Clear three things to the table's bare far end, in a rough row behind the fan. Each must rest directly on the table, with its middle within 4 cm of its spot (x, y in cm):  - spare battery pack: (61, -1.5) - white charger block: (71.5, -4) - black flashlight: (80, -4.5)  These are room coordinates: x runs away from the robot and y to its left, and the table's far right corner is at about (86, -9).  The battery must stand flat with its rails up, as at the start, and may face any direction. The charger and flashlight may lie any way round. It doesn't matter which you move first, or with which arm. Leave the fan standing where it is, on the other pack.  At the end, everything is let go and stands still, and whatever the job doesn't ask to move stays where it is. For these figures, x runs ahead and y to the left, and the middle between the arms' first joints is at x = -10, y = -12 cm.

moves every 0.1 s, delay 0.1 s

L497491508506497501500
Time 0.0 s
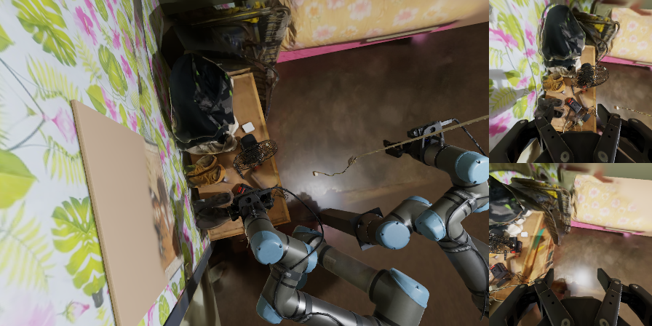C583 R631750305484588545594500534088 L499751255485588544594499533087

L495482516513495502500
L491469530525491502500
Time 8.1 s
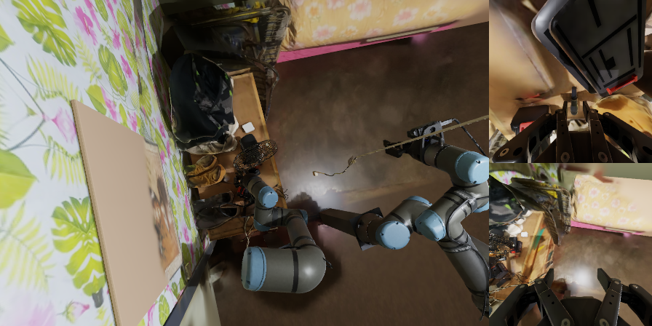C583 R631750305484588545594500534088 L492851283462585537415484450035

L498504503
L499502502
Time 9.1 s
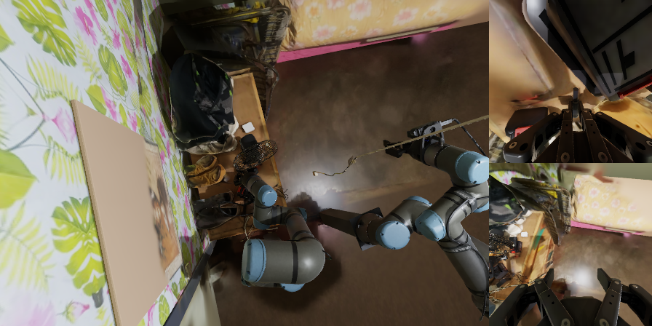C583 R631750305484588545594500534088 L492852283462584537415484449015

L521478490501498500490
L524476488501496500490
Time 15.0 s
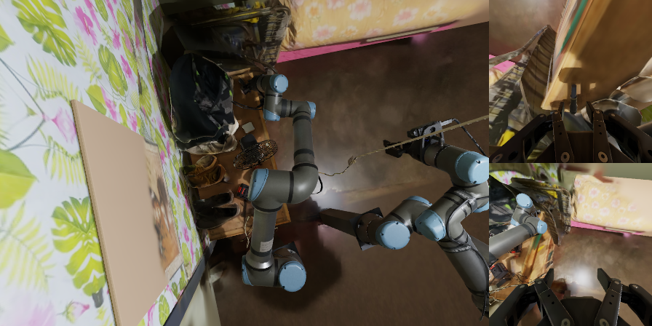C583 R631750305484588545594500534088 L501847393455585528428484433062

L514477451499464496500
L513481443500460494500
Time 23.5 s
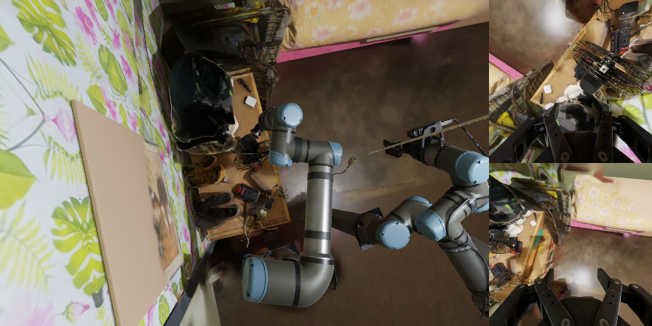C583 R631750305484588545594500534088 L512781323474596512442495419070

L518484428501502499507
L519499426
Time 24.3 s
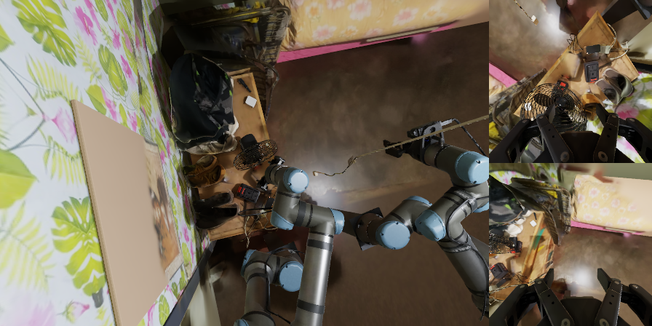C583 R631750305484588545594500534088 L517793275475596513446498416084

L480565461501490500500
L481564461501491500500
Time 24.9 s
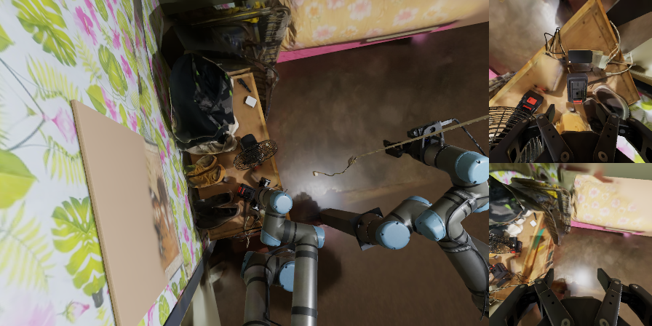C583 R631750305484588545594500534088 L507828255473596510461499408084

L497519498
L499508498
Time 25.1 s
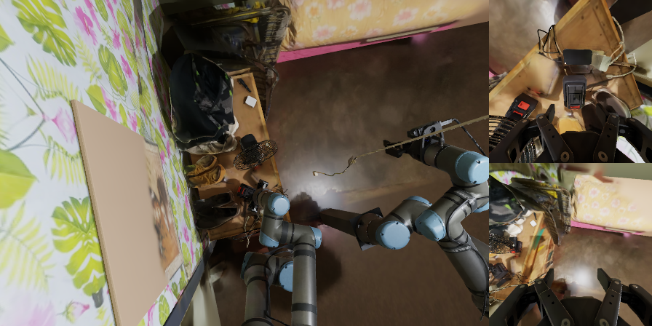C583 R631750305484588545594500534088 L506832255473596510460498408084

hold
hold
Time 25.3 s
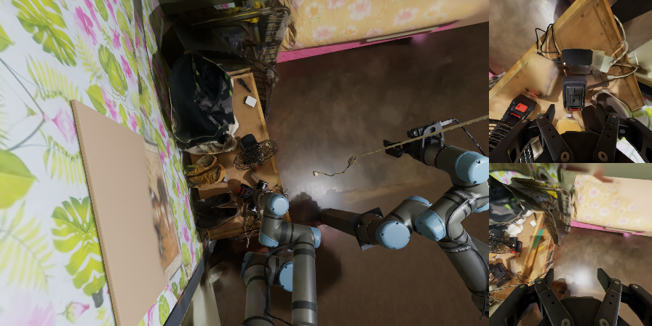C583 R631750305484588545594500534088 L506833254473596510460499408084

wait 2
L498511501
L496522502
L493532503
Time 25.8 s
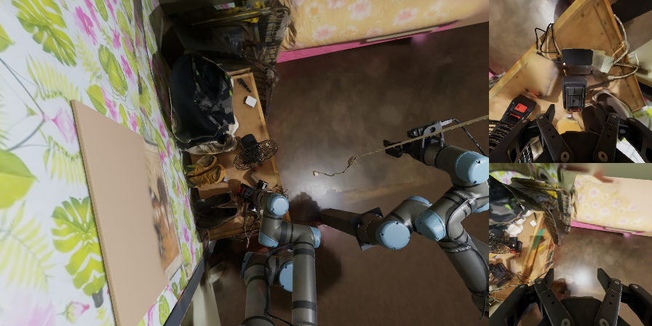C583 R631750305484588545594500534088 L506834255473596510460499408084

L492533503
L492529503
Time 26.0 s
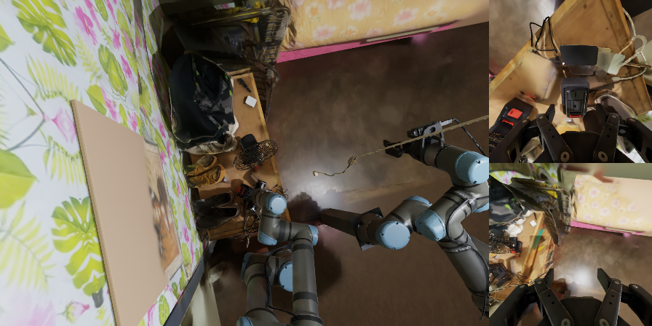C583 R631750305484588545594500534088 L504842255473596510460499408084

L494524502
L496515502
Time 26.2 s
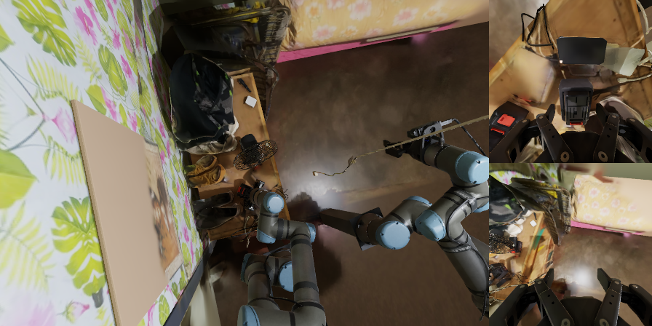C583 R631750305484588545594500534088 L503846256473596510460499408084

L497511501
L498505501
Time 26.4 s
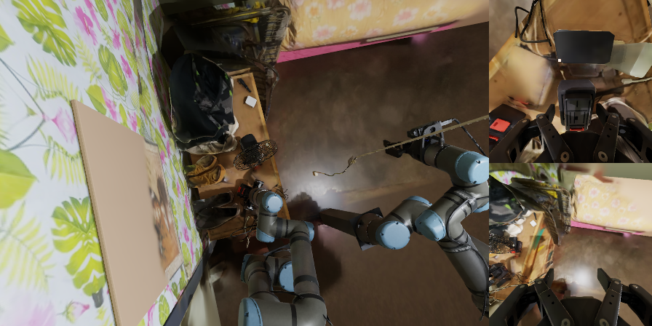C583 R631750305484588545594500534088 L503848256473596510460499408084

L499503500
L500500500500499500460
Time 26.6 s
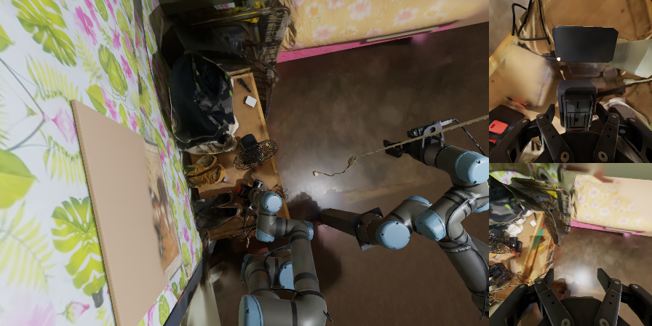C583 R631750305484588545594500534088 L502849256473596510460498408084

L500500500500499500460
L500500500500499500460
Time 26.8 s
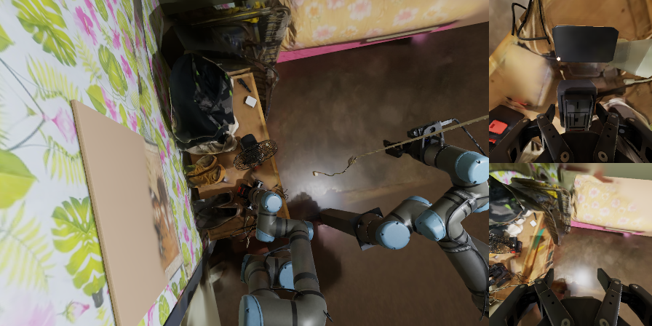C583 R631750305484588545594500534088 L502849256473596509461498408068

L500499501500500500460
L500499501500500500460
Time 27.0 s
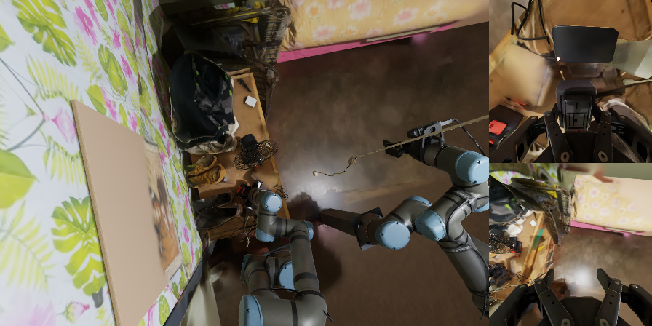C583 R631750305484588545594500534088 L502849256473596509461498408068

L500499501500500500460
L501494501
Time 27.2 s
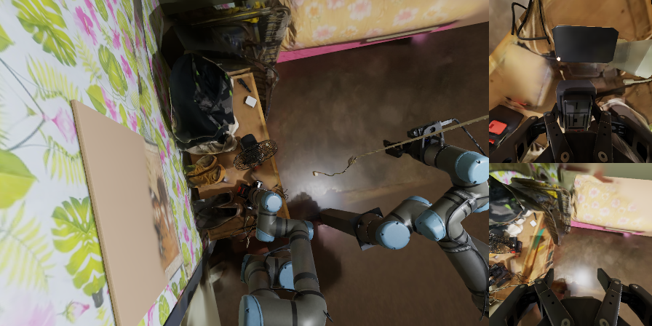C583 R631750305484588545594500534088 L502849256473596509461498408068

L502489501
L503481502
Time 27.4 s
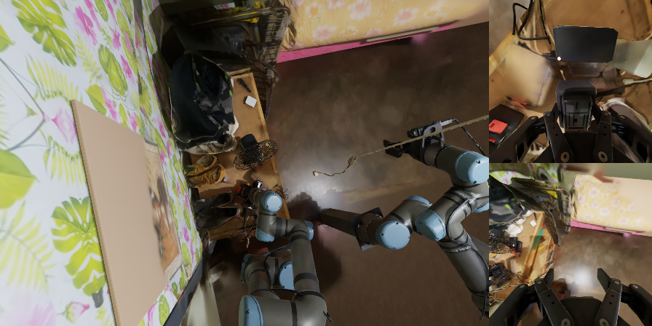C583 R631750305484588545594500534088 L502848256473596509461498408068

L503478503501499500490
L502475504501498501490
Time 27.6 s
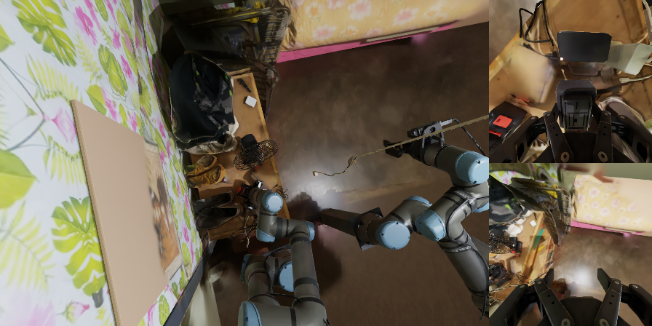C583 R631750305484588545594500534088 L503844257473596509461498408068

L501476504501497501490
L500485503
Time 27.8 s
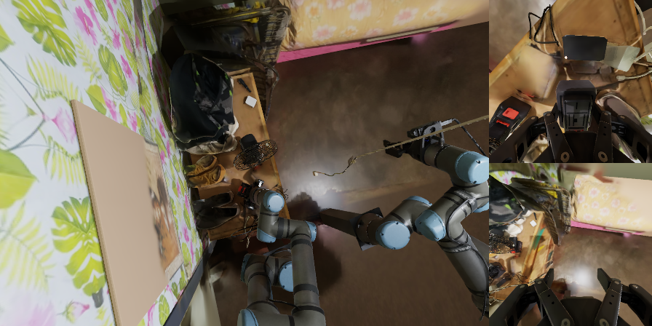C583 R631750305484588545594500534088 L503839257473596510463499407068

L500494502
hold
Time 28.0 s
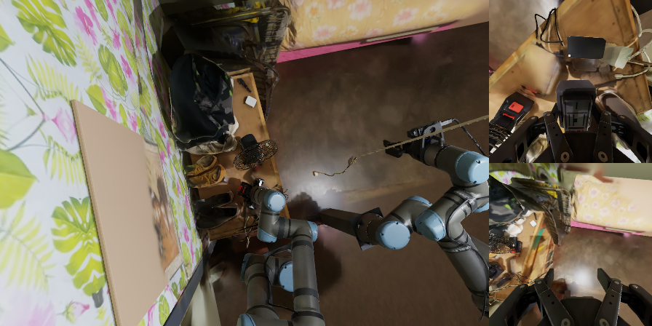C583 R631750305484588545594500534088 L503838258472596510464499407068

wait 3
L500490502
L501479504500498501490
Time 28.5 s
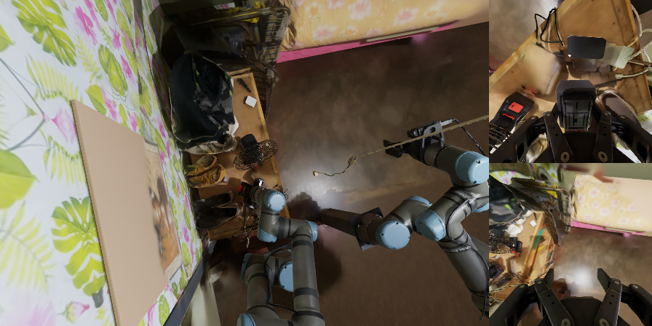C583 R631750305484588545594500534088 L503838258472596509464499407068

L501466507500496501490
L502462507500495501490
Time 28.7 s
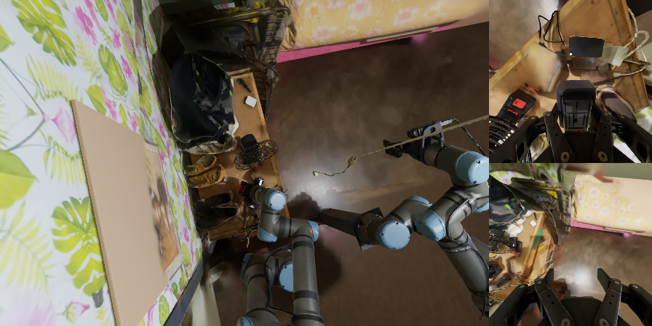C583 R631750305484588545594500534088 L503833258472596509465499406068

L502456509500495501490
L503453509501495501490
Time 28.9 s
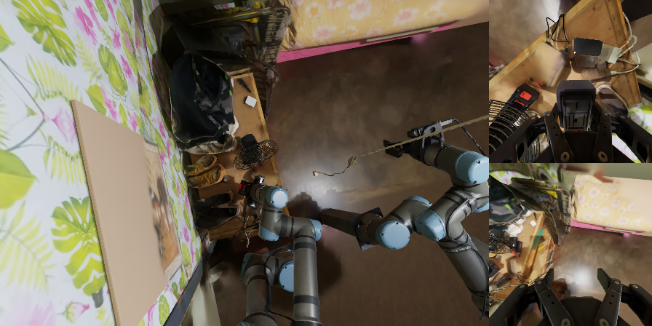C583 R631750305484588545594500534088 L504824260471595508469498405068

L505441511501493501490
L507432512501491501490
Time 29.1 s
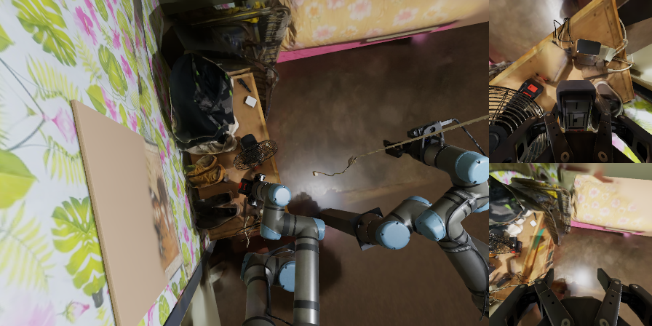C583 R631750305484588545594500534088 L504815262470595507473498404068

L510423516500490501490
L511423517500490501490
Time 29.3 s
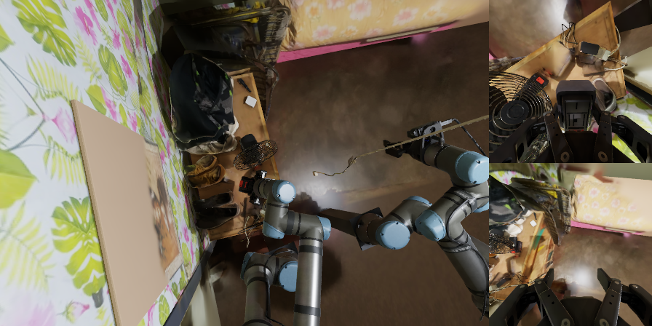C583 R631750305484588545594500534088 L506801264469595505479498402068

L509424526500490501490
L506427533501490501490
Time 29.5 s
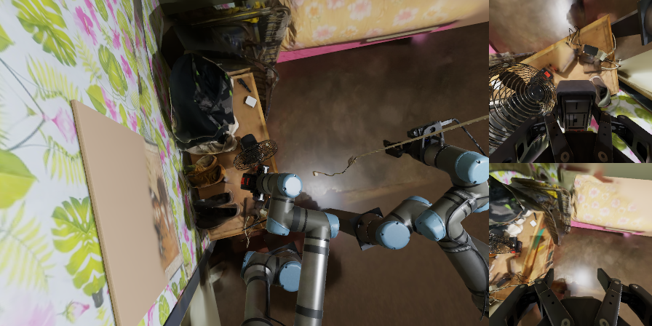C583 R631750305484588545594500534088 L508787268468595503485498401068

L502438549500491500490
L499447557500491500490
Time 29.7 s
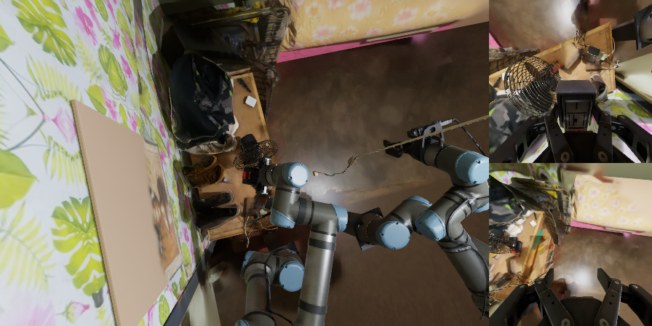C583 R631750305484588545594500534088 L509774276467594502491499400068

L498467570500492499490
L498478575500493499490
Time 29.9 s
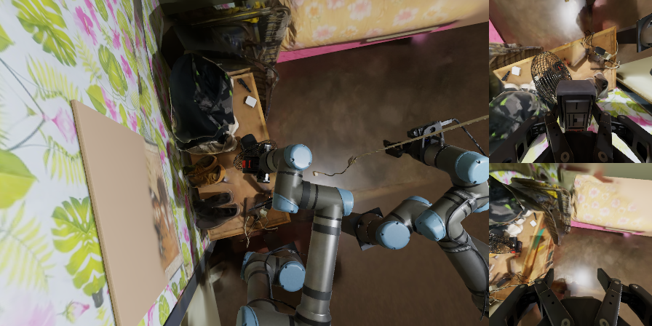C583 R631750305484588545594500534088 L509766288468595500497499400068

L498501578500493498490
L498513577500493499490
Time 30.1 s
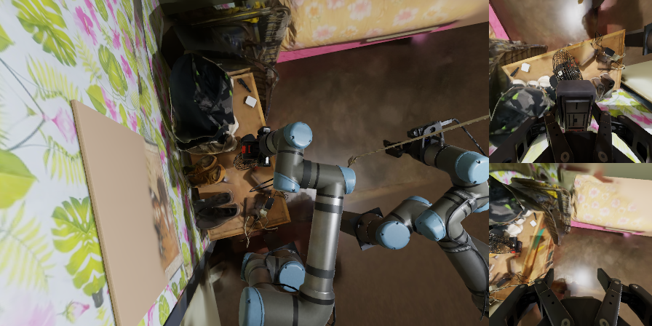C583 R631750305484588545594500534088 L509765303469595499500499400068

L498535570500493499490
L498545565500494499490
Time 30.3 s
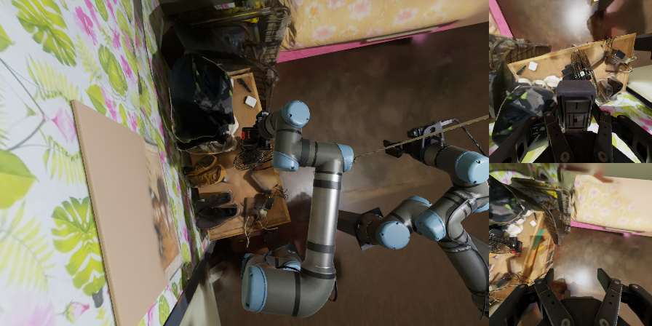C583 R631750305484588545594500534088 L509770317469595498505499400068

L499559554500494499490
L500564549500494500490
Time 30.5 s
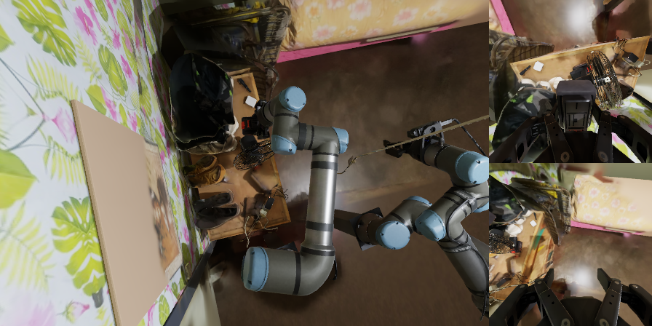C583 R631750305484588545594500534088 L508780328470595496509499400068

L501570539500493500490
L500573535500492500490
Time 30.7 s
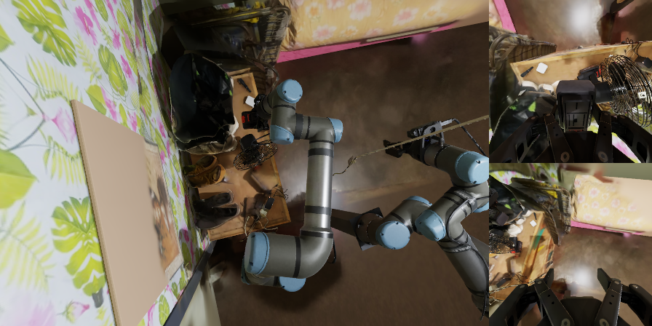C583 R631750305484588545594500534088 L509793335470595495513499401068

L500576528500491499490
L501579524499491499490
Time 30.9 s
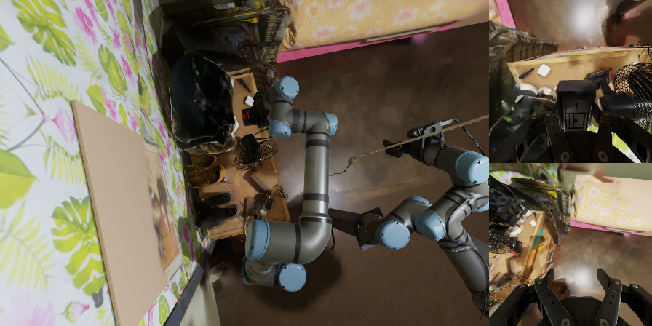C583 R631750305484588545594500534088 L509806341470595494518499402068

L502577517500491499490
L502574513500491499490
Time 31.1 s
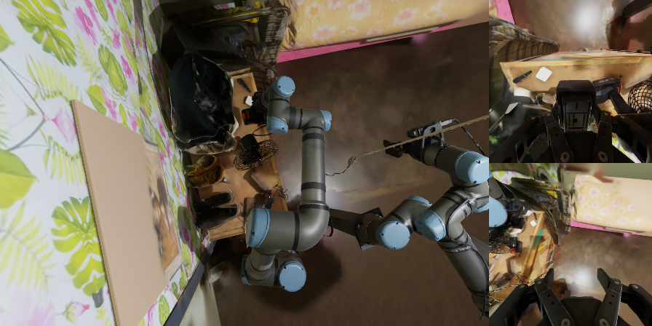C583 R631750305484588545594500534088 L510820345472596492523499403068

L501565508500492499490
L500557506500494499490
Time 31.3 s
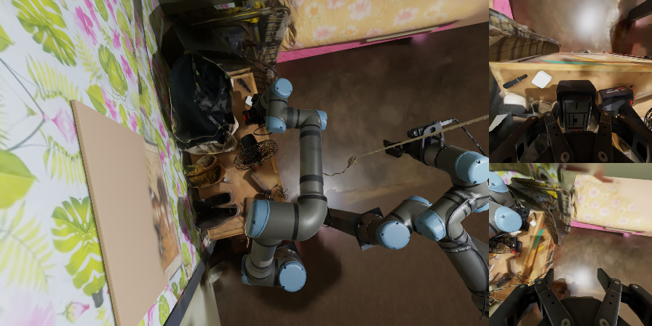C583 R631750305484588545594500534088 L510833347473596491529499404068

L499544502500497499490
L498536500
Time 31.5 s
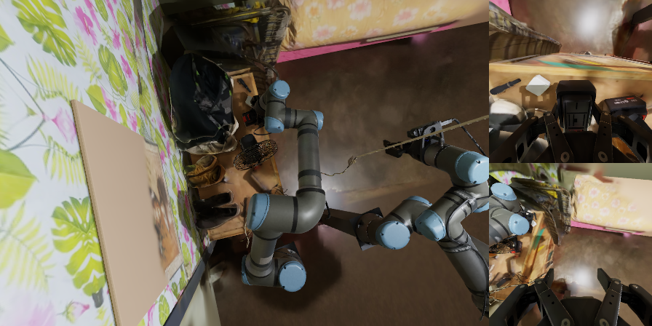C583 R631750305484588545594500534088 L510840348473596490531499405068

L497524499
L498517498
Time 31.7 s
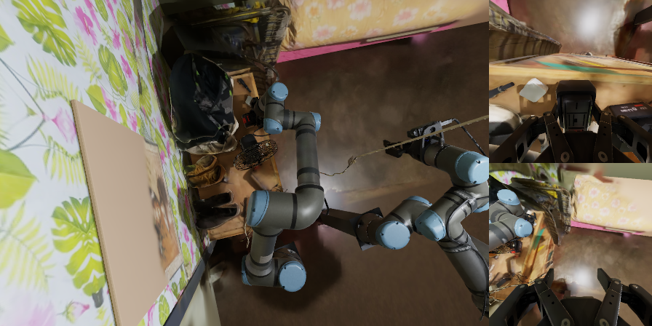C583 R631750305484588545594500534088 L510847348474596490531499405068

L498508499
L499504499
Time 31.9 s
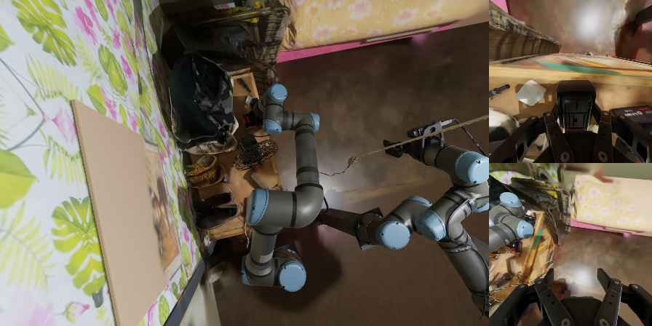C583 R631750305484588545594500534088 L509848347474596490531499405068

L499501499499499500516
L500500499500499500516
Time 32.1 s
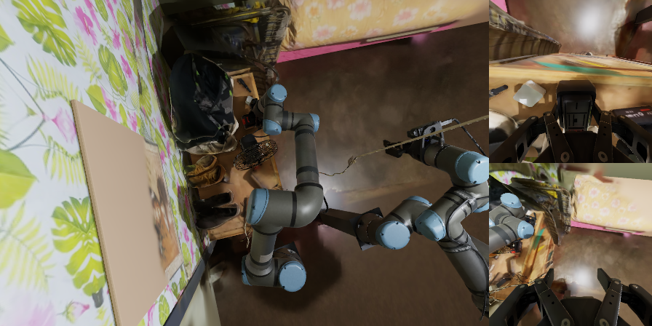C583 R631750305484588545594500534088 L509849347474596490531499405068

L500500500500499500516
L500501500500500500512
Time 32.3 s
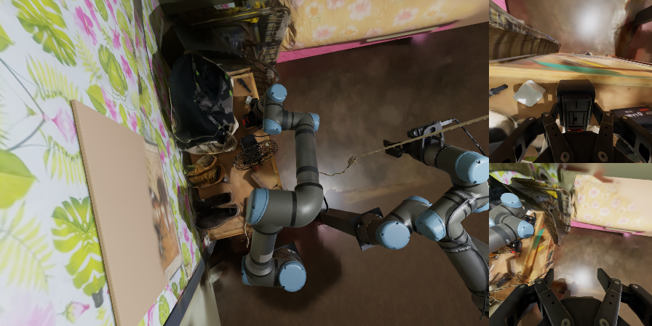C583 R631750305484588545594500534088 L509849347474596490532499405084

hold
hold
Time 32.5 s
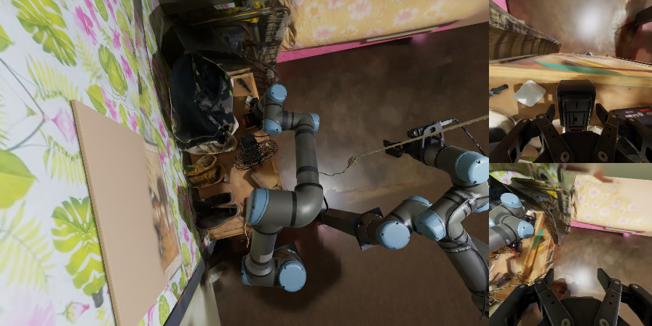C583 R631750305484588545594500534088 L509849347474596490532499405084

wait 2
L501492500
L502483501
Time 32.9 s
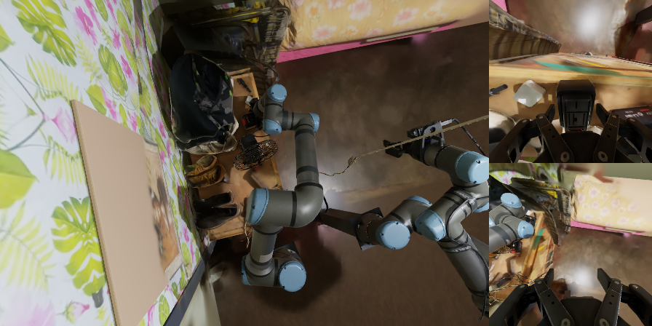C583 R631750305484588545594500534088 L509849347474596490532498405084

L505465502
L507454503
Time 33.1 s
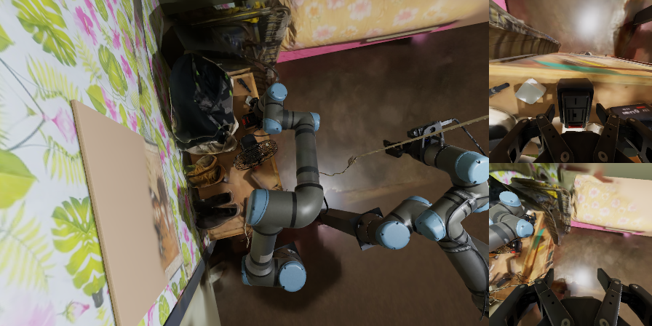C583 R631750305484588545594500534088 L509844347474596489532498405084

L508448503
L508450503
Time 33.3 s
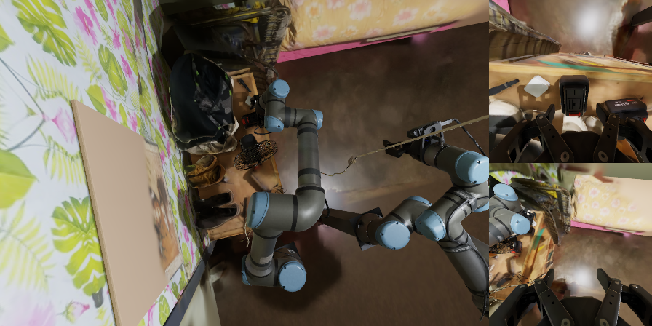C583 R631750305484588545594500534088 L511835348474596489532498405084

L507458503
L506465502
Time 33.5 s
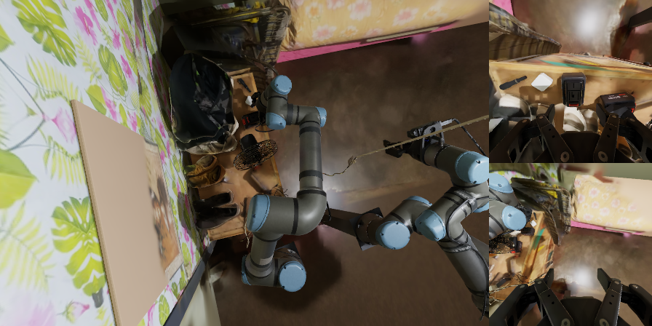C583 R631750305484588545594500534088 L512826348474596489532498405084

L504480501
L503490501
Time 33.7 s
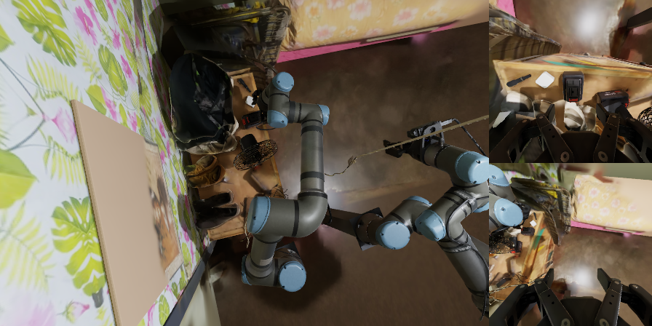C583 R631750305484588545594500534088 L512823348474596489532498405084

L502498501
L501498501
